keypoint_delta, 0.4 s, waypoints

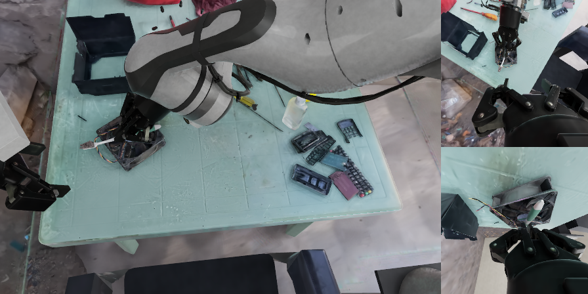R -191 649 329, -65 72 -23, 32 -1 -95, 11. L -252 510 189, 35 90 27, 61 0 -79, 89. Camera 705, 5 90 42, 100 -6 0

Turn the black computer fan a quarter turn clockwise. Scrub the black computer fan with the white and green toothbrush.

R498502500502499493497500508 L500501500500500499500500499
